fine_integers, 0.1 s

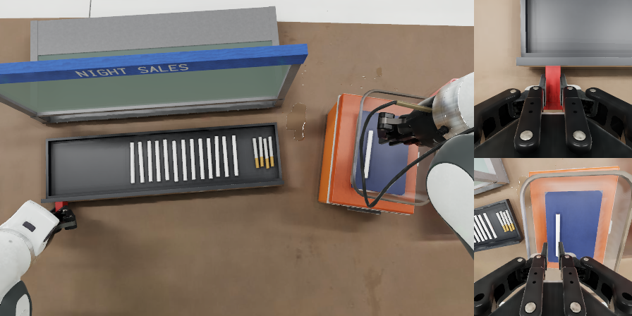R 577 -266 252, 1 13 -99, -18 -98 -13, 18. L 449 401 45, 34 3 -94, 8 -100 0, 18. Camera 446 18 877, 15 -2 -99, 0 -100 2
57721,-26612,25176,-29992,2681,-47,1754,44919,40071,4454,-30794,-1219,-5422,1752

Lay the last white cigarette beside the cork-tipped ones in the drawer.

57542,-26721,20861,-30043,2618,-90,1774,44905,40089,4441,-30796,-1235,-5420,0
